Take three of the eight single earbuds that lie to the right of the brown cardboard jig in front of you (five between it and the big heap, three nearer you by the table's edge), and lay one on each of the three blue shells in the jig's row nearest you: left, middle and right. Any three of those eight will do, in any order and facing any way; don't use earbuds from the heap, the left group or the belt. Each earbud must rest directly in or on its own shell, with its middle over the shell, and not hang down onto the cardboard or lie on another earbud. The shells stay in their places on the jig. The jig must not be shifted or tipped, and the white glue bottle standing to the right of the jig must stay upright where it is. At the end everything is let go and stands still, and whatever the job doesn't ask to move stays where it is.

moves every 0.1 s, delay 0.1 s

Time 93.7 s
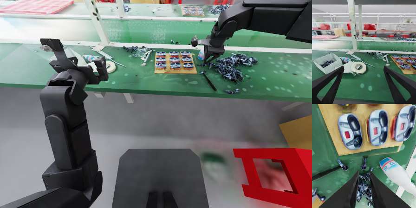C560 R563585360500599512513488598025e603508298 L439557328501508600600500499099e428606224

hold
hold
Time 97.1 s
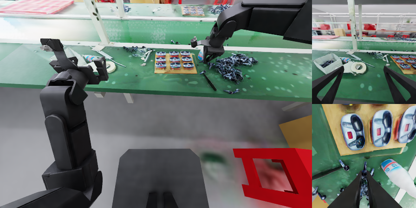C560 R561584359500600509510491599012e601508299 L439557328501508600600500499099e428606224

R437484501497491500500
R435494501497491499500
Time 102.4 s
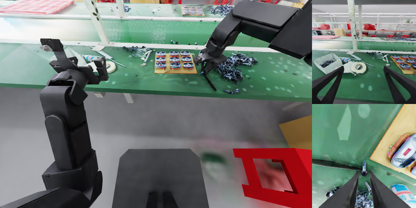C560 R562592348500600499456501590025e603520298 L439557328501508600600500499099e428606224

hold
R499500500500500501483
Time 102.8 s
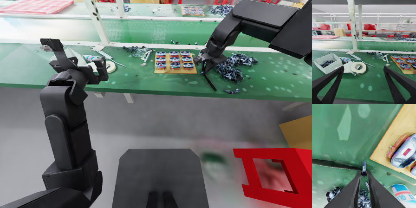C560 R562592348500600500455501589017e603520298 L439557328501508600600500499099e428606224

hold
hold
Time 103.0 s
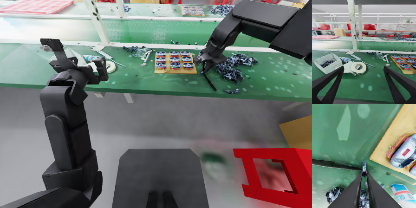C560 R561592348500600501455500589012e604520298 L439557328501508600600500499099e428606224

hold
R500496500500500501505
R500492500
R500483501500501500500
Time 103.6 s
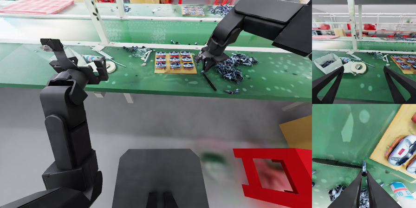C560 R561588348499600499457500590012e603516298 L439557328501508600600500499099e428606224

R487469510500510498500
R475482520501513496500
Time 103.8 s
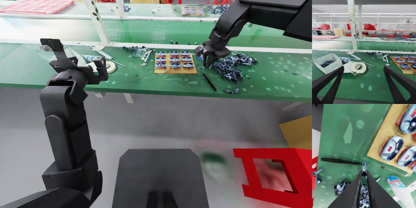C560 R560584348497600499460500592012e602509298 L439557328501508600600500499099e428606224

R460495526501513497500
R462509521500510497500
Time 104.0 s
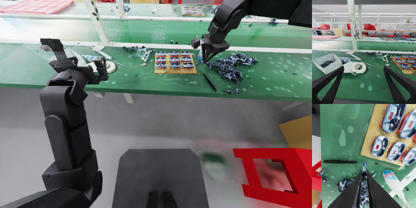C560 R554579352498600500473499596012e596502300 L439557328501508600600500499099e428606224

R473515516500508498500
R488517510500506499500
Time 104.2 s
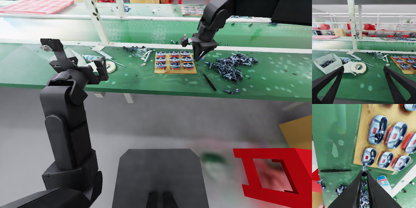C560 R548580355499600500478500597012e588501304 L439557328501508600600500499099e428606224

R493520505499505499500
R493522498
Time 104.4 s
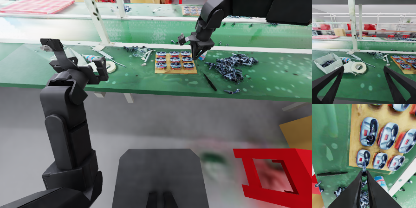C560 R546580359499600502483498598012e586502305 L439557328501508600600500499099e428606224

R492520497
R492513498
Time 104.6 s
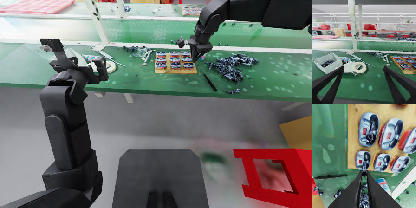C560 R546584359499600501485499599012e585504305 L439557328501508600600500499099e428606224

R494508499
R494507499
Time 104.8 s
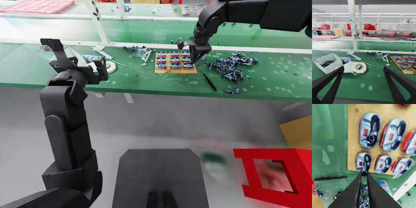C560 R546585358499600501485499599012e585504306 L439557328501508600600500499099e428606224

R494506499
R494506499
R493507499
R494506499
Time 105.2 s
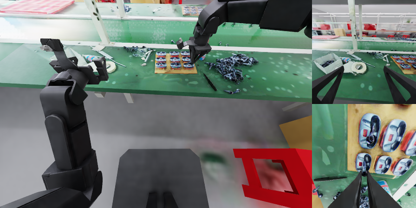C560 R546585358499600501485499599012e584505306 L439557328501508600600500499099e428606224

R497504499
hold
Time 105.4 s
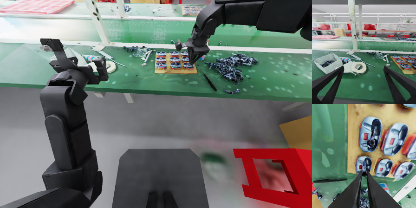C560 R545586358500600500485500599012e583505306 L439557328501508600600500499099e428606224

hold
hold
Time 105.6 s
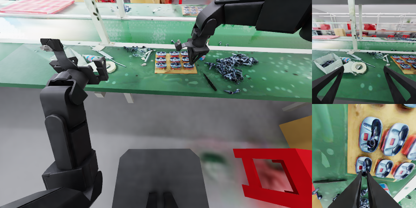C560 R544587358500600500485500599012e583505306 L439557328501508600600500499099e428606224

hold
R500500500500500500515
R500500500500500500515
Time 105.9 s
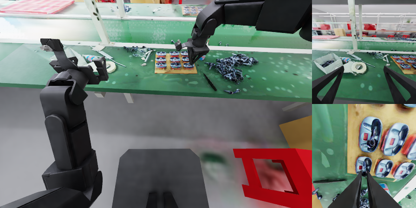C560 R544587358500600500485500599013e583505306 L439557328501508600600500499099e428606224

R500500500500500500511
hold
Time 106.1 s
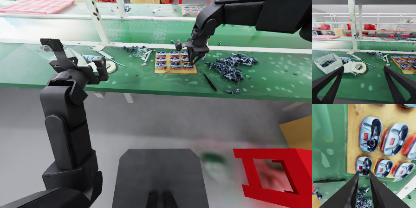C560 R544587358500600500485500599024e583505306 L439557328501508600600500499099e428606224

hold
hold
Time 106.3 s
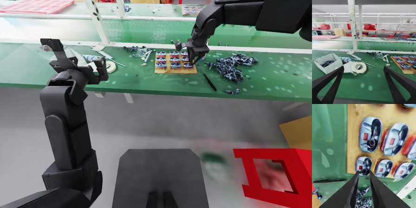C560 R544587358500600500485500599025e583505306 L439557328501508600600500499099e428606224

R500493500
R500485500
R497473498501505505500
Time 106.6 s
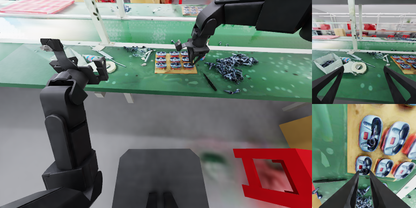C560 R545587358500600499485501599025e583505306 L439557328501508600600500499099e428606224

R496461498502509510500
R493453486502513515500
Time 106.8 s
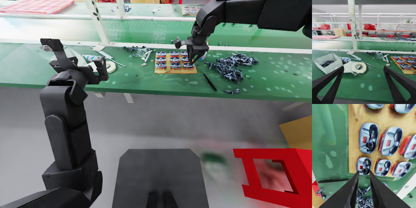C560 R542583357496600499489501599025e584503305 L439557328501508600600500499099e428606224

R493455477502518519500
R490465469501513517500e549489472
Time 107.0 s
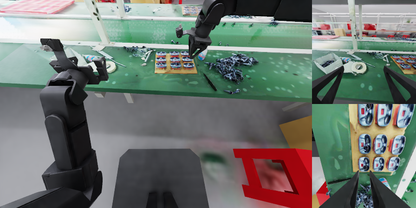C560 R540574356485599502503498600025e591499302 L439557328501508600600500499099e428606224

R485472468500509514500e538496477
R485480474500506511500
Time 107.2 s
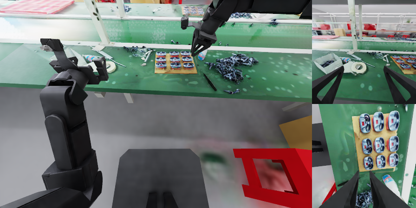C560 R540570353477597505512498599025e598497298 L439557328501508600600500499099e428606224

R490484479500504508500
R496487489500503505500
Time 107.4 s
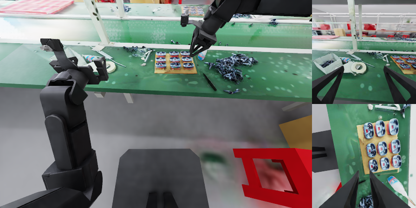C560 R536567347470595506518500598025e603497295 L439557328501508600600500499099e428606224

R500488495501500503500
R501490499
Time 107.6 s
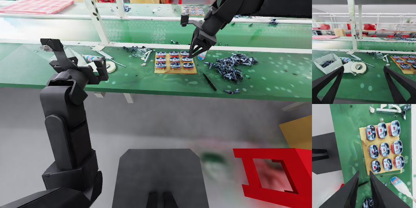C560 R535566345468595506519500598025e604497294 L439557328501508600600500499099e428606224

R502490500
R503491500
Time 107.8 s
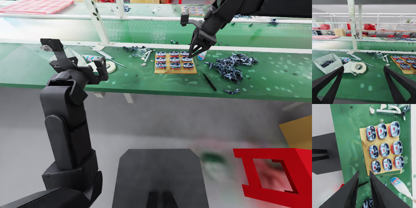C560 R534566345468595506519500598025e604497294 L439557328501508600600500499099e428606224

R503491500
R502493500
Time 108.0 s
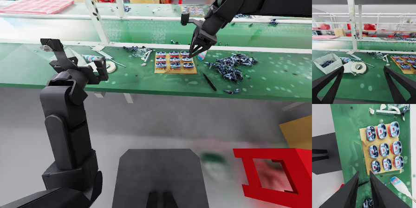C560 R535565345467594506519500598025e605497294 L439557328501508600600500499099e428606224

R501496500
hold
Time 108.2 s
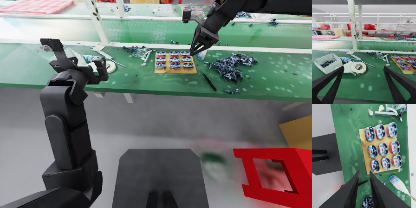C560 R535564345467594507519500598025e605496293 L439557328501508600600500499099e428606224

hold
hold
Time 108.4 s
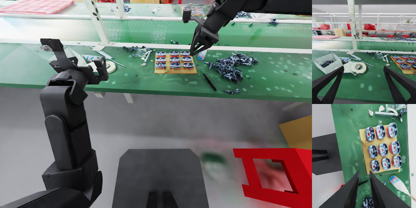C560 R535564345467594507519500598025e605496293 L439557328501508600600500499099e428606224

hold
hold
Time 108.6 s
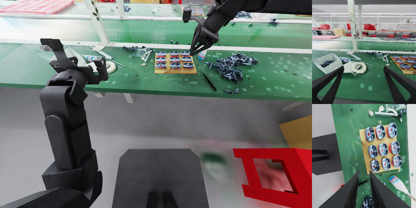C560 R535564345467594507519500598025e605496293 L439557328501508600600500499099e428606224

hold
hold
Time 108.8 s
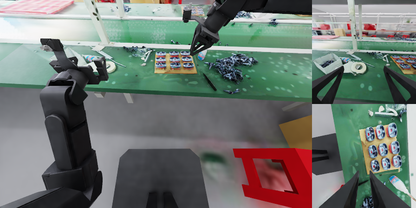C560 R535564345467594507519500598025e606496293 L439557328501508600600500499099e428606224

hold
hold
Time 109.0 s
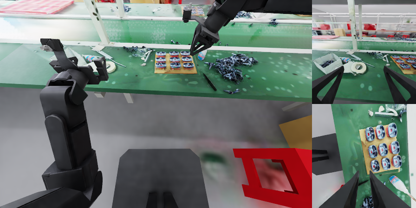C560 R535564345467594507519500598025e606496293 L439557328501508600600500499099e428606224

hold
hold
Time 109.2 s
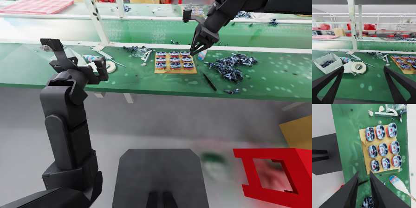C560 R535564345466594507519500598025e606496293 L439557328501508600600500499099e428606224

hold
hold
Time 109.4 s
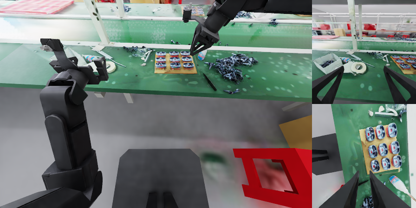C560 R535564345466594507519500598025e606496293 L439557328501508600600500499099e428606224

done
